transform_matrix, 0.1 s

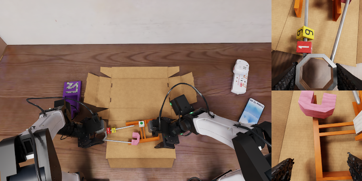R 204 -36 38, -11 65 -75, 99 10 -5, 75. L 211 195 46, 4 -64 -77, -98 -19 11, 52. Camera -13 41 818, 50 1 -87, 0 -100 -1
right matrix: -0.042 0.994 -0.105 0.204 0.755 0.100 0.648 -0.036 0.655 -0.053 -0.754 0.038; gripper: 0.075
left matrix: 0.214 -0.976 0.041 0.211 -0.745 -0.190 -0.640 0.195 0.632 0.106 -0.767 0.046; gripper: 0.052

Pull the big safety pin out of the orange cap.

right matrix: -0.083 0.993 -0.086 0.211 0.766 0.118 0.632 -0.037 0.637 -0.013 -0.771 0.035; gripper: 0.076
left matrix: 0.219 -0.975 0.045 0.212 -0.733 -0.195 -0.652 0.193 0.644 0.110 -0.757 0.047; gripper: 0.011
